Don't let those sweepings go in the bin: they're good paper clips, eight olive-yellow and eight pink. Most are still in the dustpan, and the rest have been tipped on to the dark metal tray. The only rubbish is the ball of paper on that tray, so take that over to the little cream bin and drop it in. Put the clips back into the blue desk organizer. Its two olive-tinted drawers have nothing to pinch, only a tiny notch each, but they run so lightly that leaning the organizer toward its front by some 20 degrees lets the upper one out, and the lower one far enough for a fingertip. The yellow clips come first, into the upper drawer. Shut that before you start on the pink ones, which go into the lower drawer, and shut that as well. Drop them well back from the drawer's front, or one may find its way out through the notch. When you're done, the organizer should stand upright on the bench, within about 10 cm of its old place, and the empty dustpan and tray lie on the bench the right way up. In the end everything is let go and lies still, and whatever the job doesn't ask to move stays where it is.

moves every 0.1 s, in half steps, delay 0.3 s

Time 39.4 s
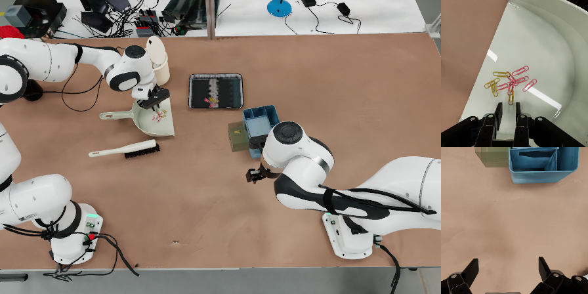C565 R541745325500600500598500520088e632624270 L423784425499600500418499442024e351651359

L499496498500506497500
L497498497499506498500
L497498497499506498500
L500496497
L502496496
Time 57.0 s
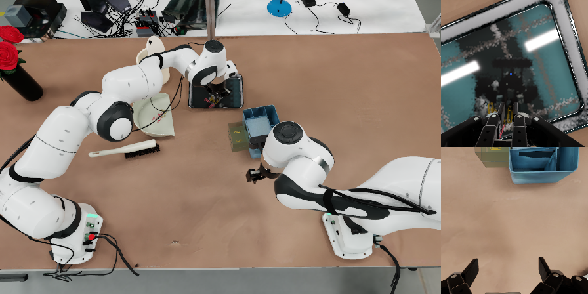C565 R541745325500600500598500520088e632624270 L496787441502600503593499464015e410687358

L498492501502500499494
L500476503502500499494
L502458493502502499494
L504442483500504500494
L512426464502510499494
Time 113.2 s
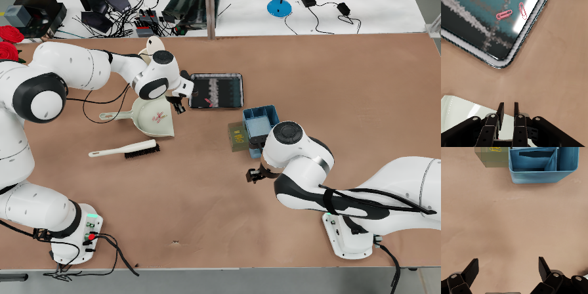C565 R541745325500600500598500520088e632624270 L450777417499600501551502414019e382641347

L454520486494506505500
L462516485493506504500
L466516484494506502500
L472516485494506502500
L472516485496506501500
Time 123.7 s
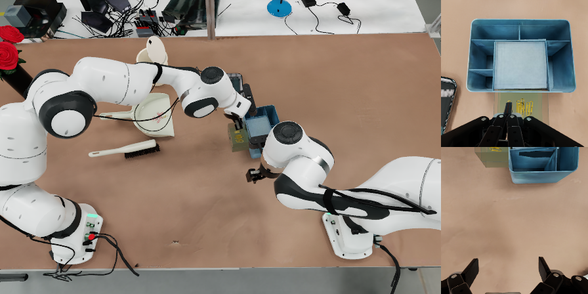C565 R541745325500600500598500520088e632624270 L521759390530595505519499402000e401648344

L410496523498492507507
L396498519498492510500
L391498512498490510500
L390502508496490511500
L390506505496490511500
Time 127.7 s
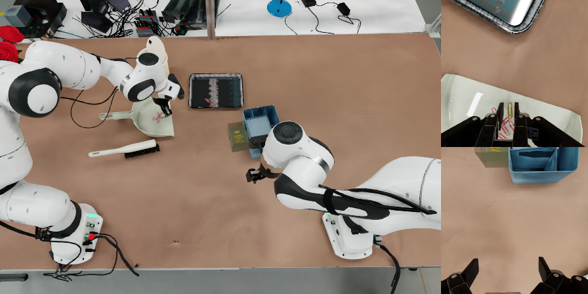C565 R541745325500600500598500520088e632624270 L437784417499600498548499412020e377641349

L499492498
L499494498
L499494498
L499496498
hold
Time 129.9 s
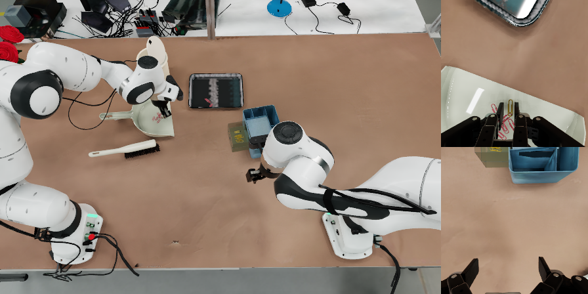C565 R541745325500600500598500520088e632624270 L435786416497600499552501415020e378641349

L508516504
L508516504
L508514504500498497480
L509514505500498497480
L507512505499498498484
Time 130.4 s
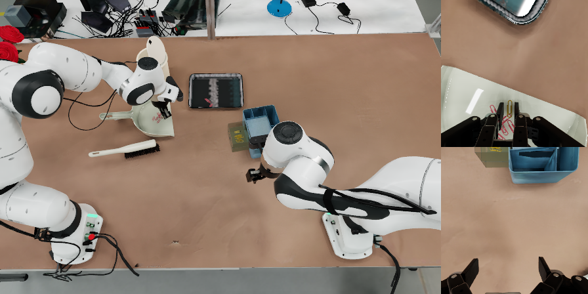C565 R541745325500600500598500520088e632624270 L435787416498600499552500415020e378641349

L505510503499498498493
L505490503499500498493
L507468505499500498493
L507448505
L507428505
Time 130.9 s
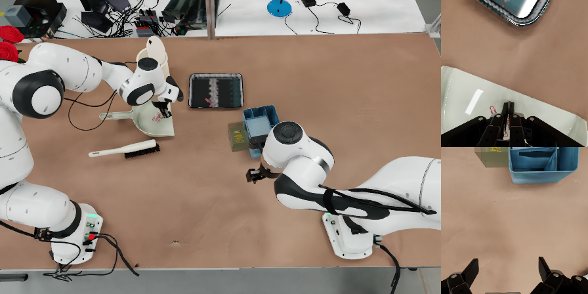C565 R541745325500600500598500520088e632624270 L435787416498600499553501415006e378642349

L501432502
L496446495
L494464489494500502493
L494476487493500501493
L494480487493500501493
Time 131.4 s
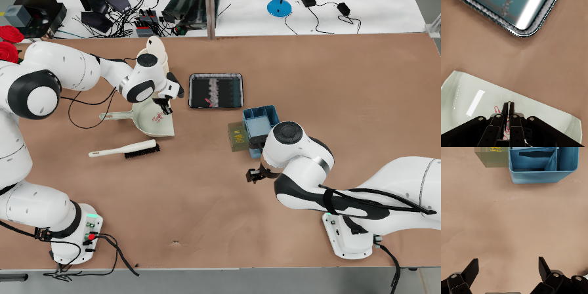C565 R541745325500600500598500520088e632624270 L437782418499600502553502416006e378640348

L495482491
L496484495
L497490497
L499496498
hold
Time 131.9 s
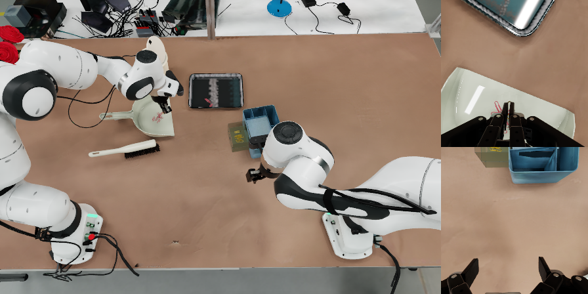C565 R541745325500600500598500520088e632624270 L436779417499600499554500416006e377638346

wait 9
L517486496
L532470492502502499493
L551452486502504496493
L561436483503504497493
L563426482502504499493
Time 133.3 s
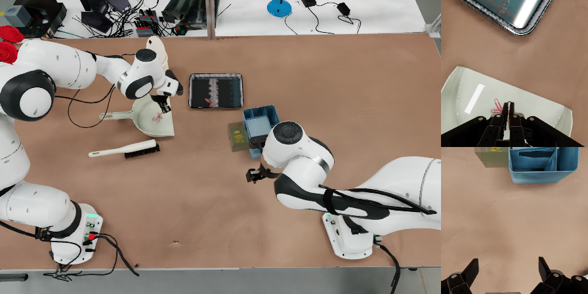C565 R541745325500600500598500520088e632624270 L437777417499600499553499415006e376637345

L563424482502504499493
L568430482502504499493
L571436483502504499493
L579452479503506497493
L584464480503508495493
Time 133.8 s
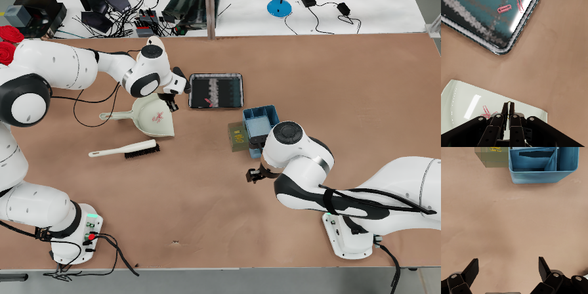C565 R541745325500600500598500520088e632624270 L448767413502600499550498414006e378634341

L587478477505508493493
L590486477504508492493
L596494481505506491493
L601500484505506488493
L606504487505506488493
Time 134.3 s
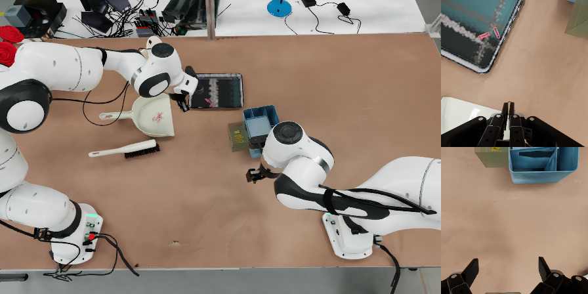C565 R541745325500600500598500520088e632624270 L462760407505600501544499410006e380633338

L608508489504508486493
L609510490504508486493
L610510492507508486493
L610510492507508486493
L610510492507508486493
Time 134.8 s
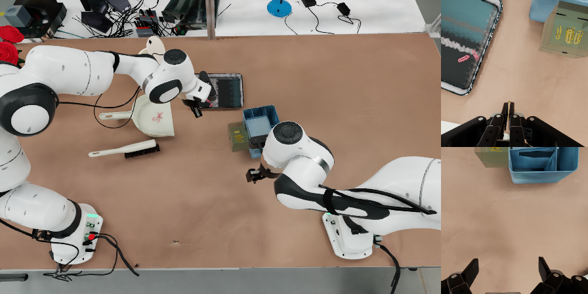C565 R541745325500600500598500520088e632624270 L477758401511599502537498407006e385634337

L610510492507508486493
L610510492507508486493
L610510492507508486493
L609510493507508486493
L585510500505504491493
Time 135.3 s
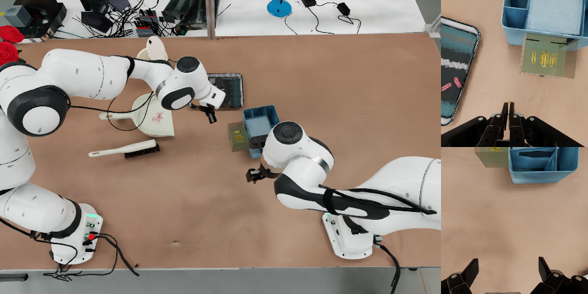C565 R541745325500600500598500520088e632624270 L494759395519598503529497404006e390638340

L578510503505502491493
L572508505506502492493
L569508505506502492493
L563508505505500493493
L558508507505500493493
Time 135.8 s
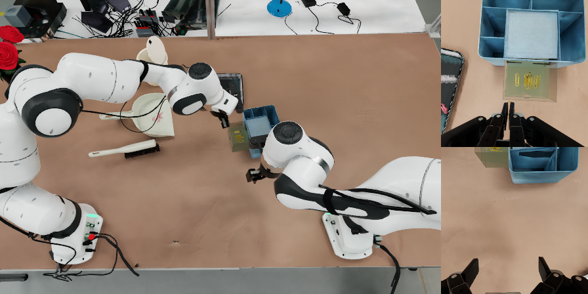C565 R541745325500600500598500520088e632624270 L507759391524597504523498403006e395642341

L552508509505498493493
L546510511505498493493
L543510511505498493493
L542510510503498495493
L542508510503498495493
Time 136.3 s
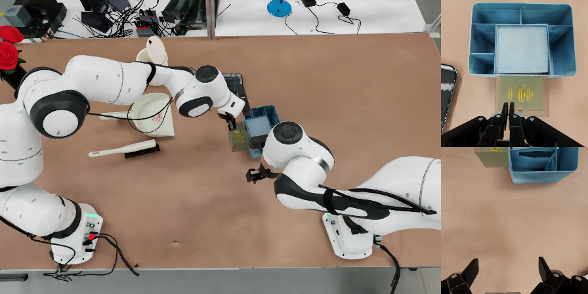C565 R541745325500600500598500520088e632624270 L514759389526596504520498402006e398645342

L539508509503498495493
L533508512505498496493
L527508514505498496493
L524508514505496496493
L523508515505496496493
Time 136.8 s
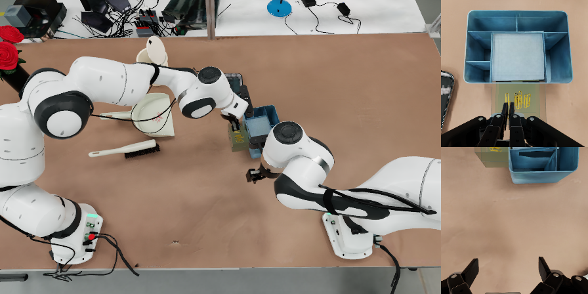C565 R541745325500600500598500520088e632624270 L518759388528596504519498402006e400646343

L523508515505496496493
L519508513
L513508510
L506504508
L501500504
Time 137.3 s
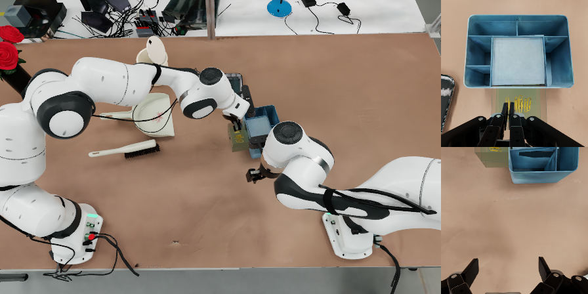C565 R541745325500600500598500520088e632624270 L520760389529596505519499402006e401647343

L497498503
L496496501
L496498498
L496498498
L496498498
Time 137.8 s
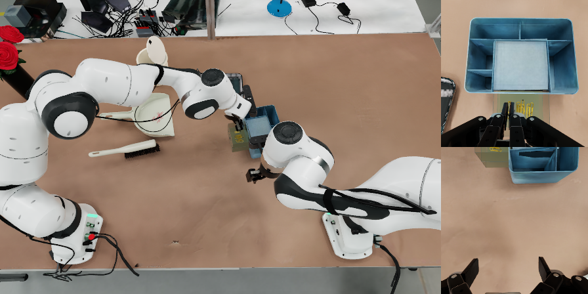C565 R541745325500600500598500520088e632624270 L521761390530595506520500402006e402649344

L496498498
L496498498
L496498498
L496498498
L496498498
L496498498
L496498498
L496498498
L496498498
L496498498
L496500498
L496500498
L496500498
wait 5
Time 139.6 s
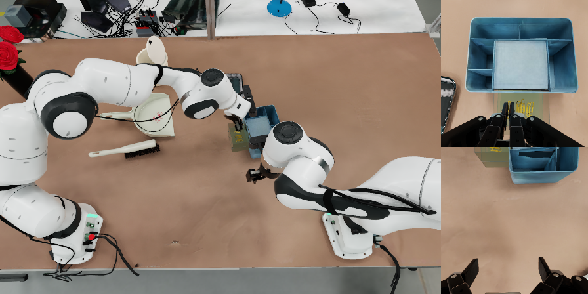C565 R541745325500600500598500520088e632624270 L521760390530595506520500402006e402649343

L500522500
L500542500
L500560500
L507572499
L513558500
L516540500
L517522502499500498514
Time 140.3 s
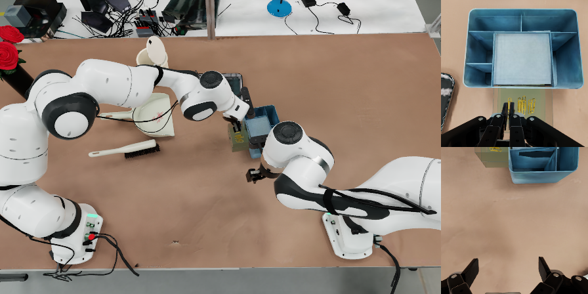C565 R541745325500600500598500520088e632624270 L519764390528596507520501402006e402649343

L518510503500500497510
L519508505500500497510
L518508506
L517482504
L515454506
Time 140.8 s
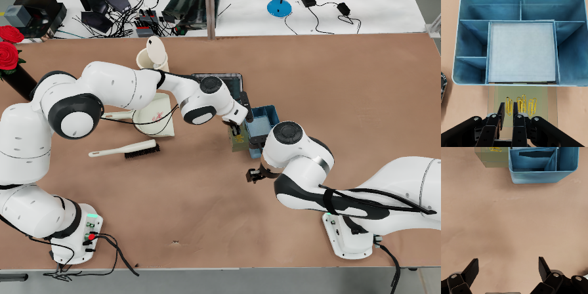C565 R541745325500600500598500520088e632624270 L519770389528596506520500402016e403651345

L503432500
L487418490497500497500
L456434474497500497500
L428458463496500495500
L408482454498502494500
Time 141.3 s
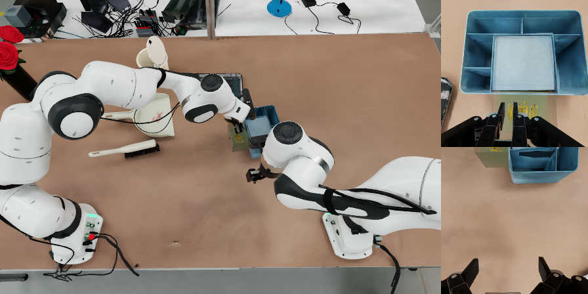C565 R541745325500600500598500520088e632624270 L522765391531595508520501402016e403651344

L401494449498502491500
L399502446500502490500
L401502447500504490500
L414518452501504492500
L426534460
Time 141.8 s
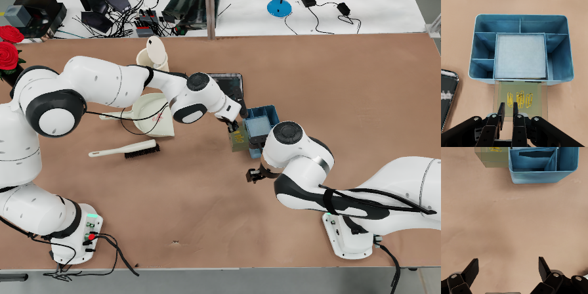C565 R541745325500600500598500520088e632624270 L514759388536593508521501402016e396643342

L445550468
L461560478
L492550491
L524542498
L552526504
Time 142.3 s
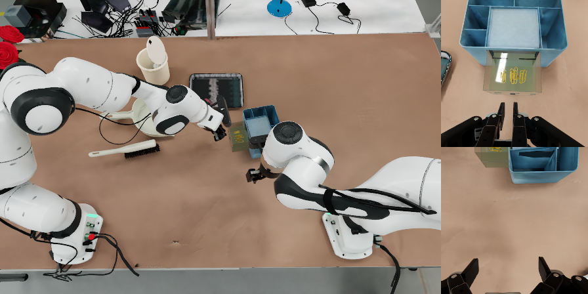C565 R541745325500600500598500520088e632624270 L502766382541591508521499402016e391640341

L570514509
L578506516
L578506519
L571508519
L568508519
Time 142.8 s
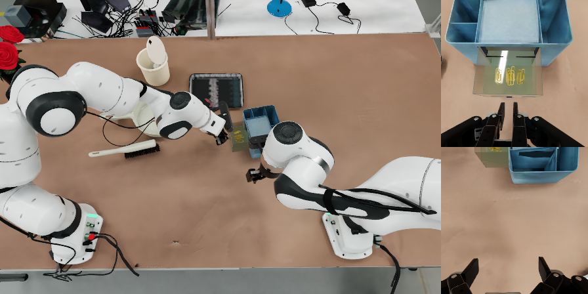C565 R541745325500600500598500520088e632624270 L507772382541591509520500402016e396644342

L555510517
L544510516
L537510513
L531508513
L527508511
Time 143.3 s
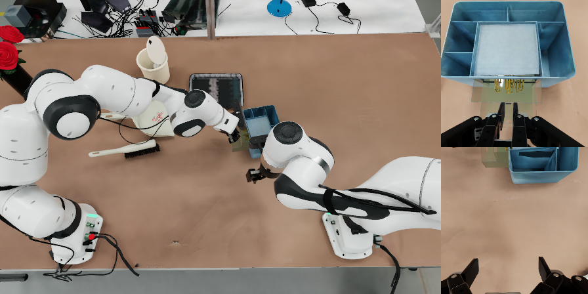C565 R541745325500600500598500520088e632624270 L519771384542590509519500402016e402649343

L526508510
L522508508
L520506509
L519506507
L519506507
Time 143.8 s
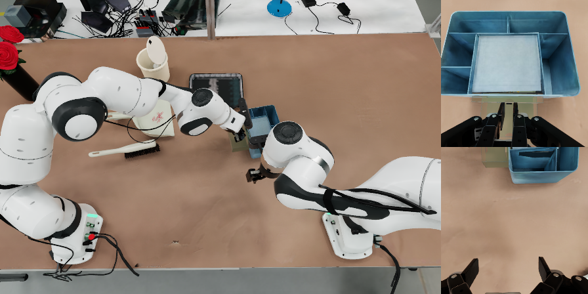C565 R541745325500600500598500520088e632624270 L525772385543590509519500402016e405652344

L514506507
L508508506
L504508505
L501506504
L501506504
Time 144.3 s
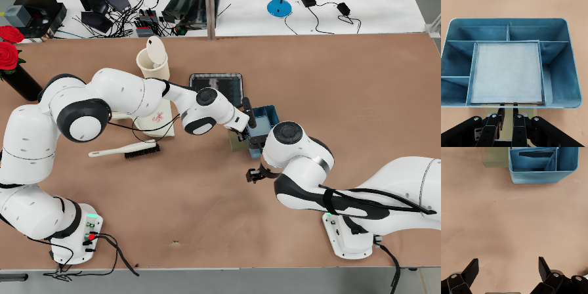C565 R541745325500600500598500520088e632624270 L528772386543590509519500402016e407654344

L500504503
L501504502
hold
hold
hold
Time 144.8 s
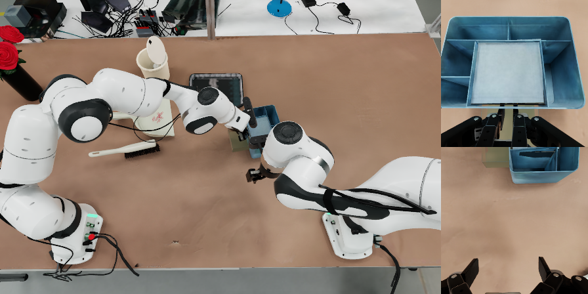C565 R541745325500600500598500520088e632624270 L528772386541591509519500402016e407655344

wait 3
L478490495
L455482490
L427472487
L404462484
L395458501500510503507
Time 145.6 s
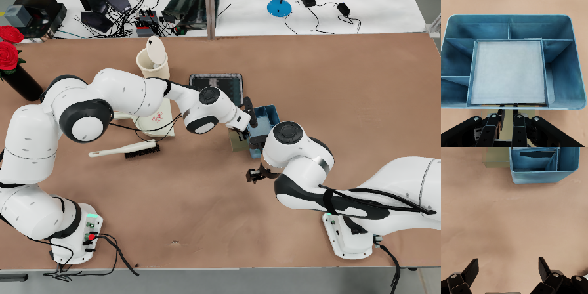C565 R541745325500600500598500520088e632624270 L528773387540591508520500402016e407655345

L395460517504520507507
L404470541505530512505
L413482551504534517500
L426488558502538519500
L439488564502540519500
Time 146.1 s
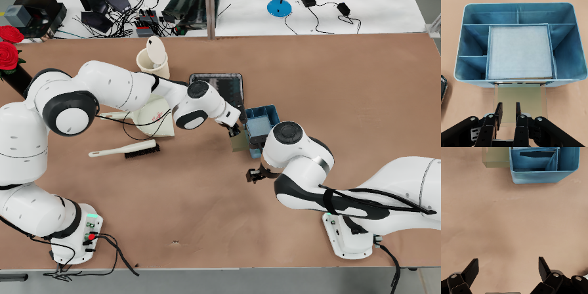C565 R541745325500600500598500520088e632624270 L516769390539592507517501401024e399650346

L450488568503540516500
L458494571501540514500
L462498573501540514500
L463502575500540513500
L464502576500542513500
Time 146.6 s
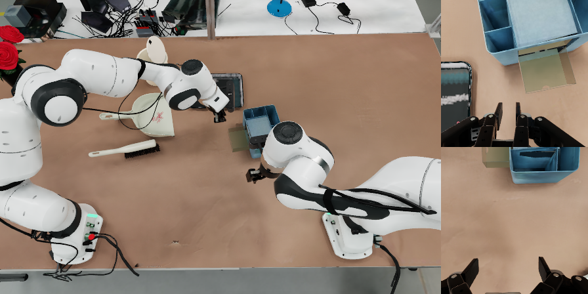C565 R541745325500600500598500520088e632624270 L502767404527596503496505400024e392650351

L464502579500542513500
L465504581500544516500
L465506581500546516500
L468520578501548517500
L470534574502548519500
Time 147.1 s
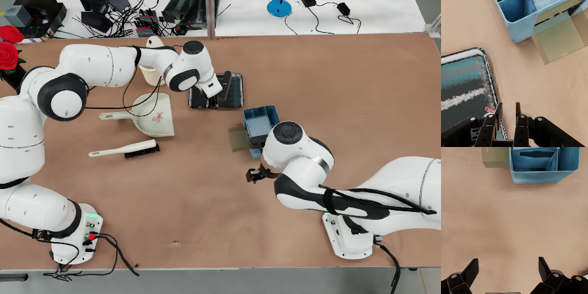C565 R541745325500600500598500520088e632624270 L493767419516599500473505404024e391656356

L480550561502548519500
L488558549501546517500
L497544531500534513500
L500540526501522507500
L498534523500516503500
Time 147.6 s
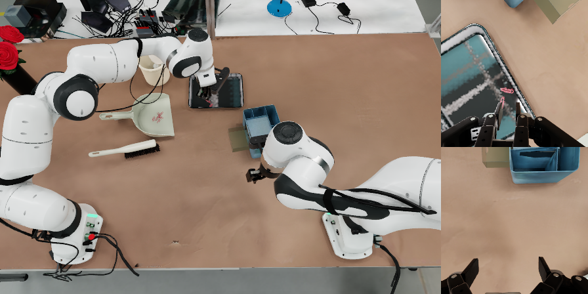C565 R541745325500600500598500520088e632624270 L485771432503600499449501414024e394666361

L494530524498512501500
L493522519498510501500
L494520515500508500500
L496516511500508500500
L496516508500508500500
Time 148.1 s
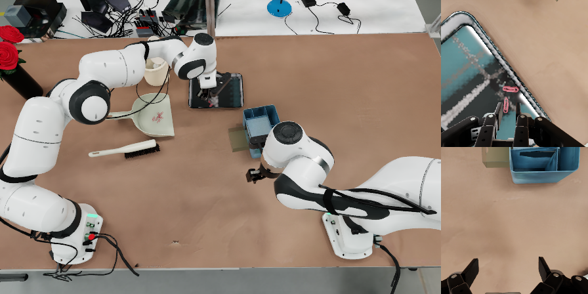C565 R541745325500600500598500520088e632624270 L485779436499600499441499419024e398674362

L498516510500508500500
L496518511500508500500
L497518513500508500500
L498514510502508499500
L499508508502508499500
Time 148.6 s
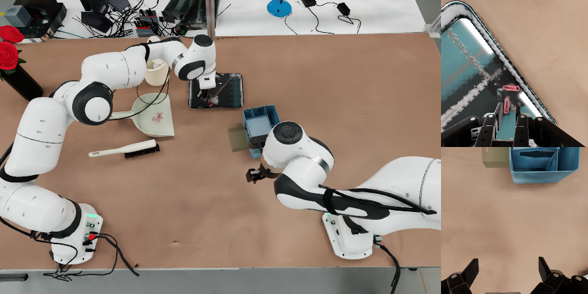C565 R541745325500600500598500520088e632624270 L484783437498600499441498419024e398677363

L501504507502508499500
L502500509502508499500
L502500506500508497500
L502500506500508497500
L501502504500506497500
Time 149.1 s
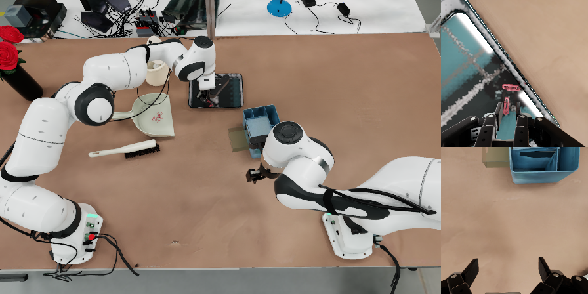C565 R541745325500600500598500520088e632624270 L483785438498600499441498419024e399679363

L501502504
hold
hold
hold
hold
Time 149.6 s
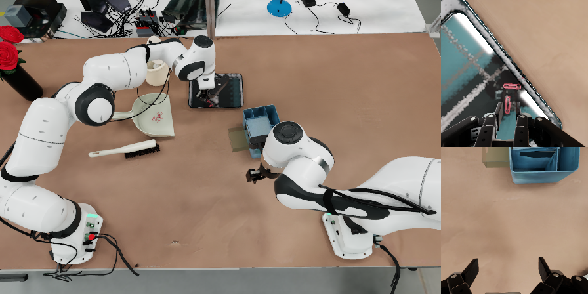C565 R541745325500600500598500520088e632624270 L483785439498600499438498421024e399679363

hold
hold
hold
hold
L500500497
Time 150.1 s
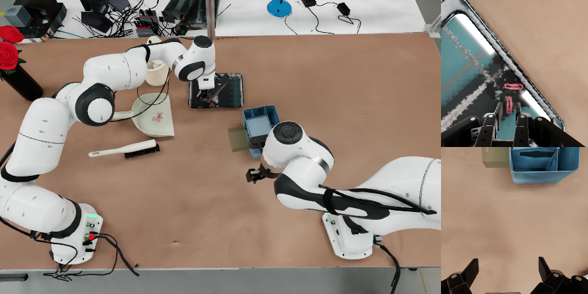C565 R541745325500600500598500520088e632624270 L483785439499600500438499421024e399679363

L502500496
L502500496
L500500497500504500500
L500502497500510500500
L500504497500514500500
L500506497500516500500
L499506498500510500500
L500504500500506500500
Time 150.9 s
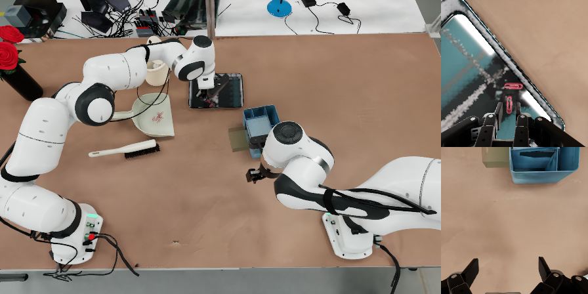C565 R541745325500600500598500520088e632624270 L483785439499600499436499423024e399679363

L500504500
L500504500
L501506502
L501508502
L500510503
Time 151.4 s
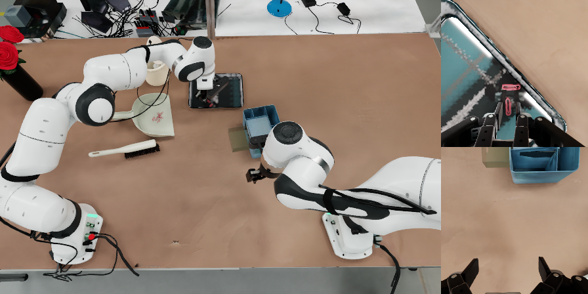C565 R541745325500600500598500520088e632624270 L483786439499600499433499426024e399680363

L500510503
L498510501
L498512501
L497512503
L497512503
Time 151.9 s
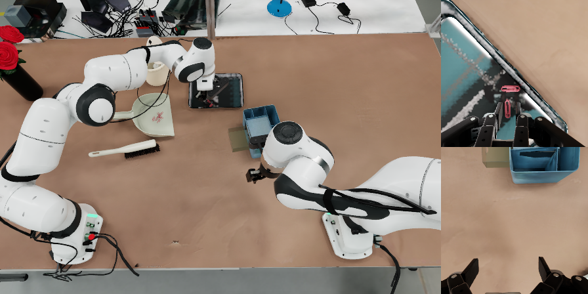C565 R541745325500600500598500520088e632624270 L483787438499600499432499426024e399680364

L497512500
L497512500
L496512501501500502476
L496512501501500502476
L494512499500500503480
L493510495500500503490
L493494495498500504493
L495476497498500504493
L500458490498496504493
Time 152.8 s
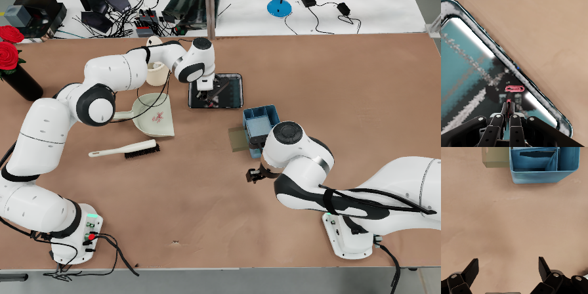C565 R541745325500600500598500520088e632624270 L484787439501600500432500426006e399680364

L506440482498492501493
L518422465497484500493
L526408450497474500493
L529412432496468501493
L527418420496466501493
L531436412495462497493
L533450408495456494493
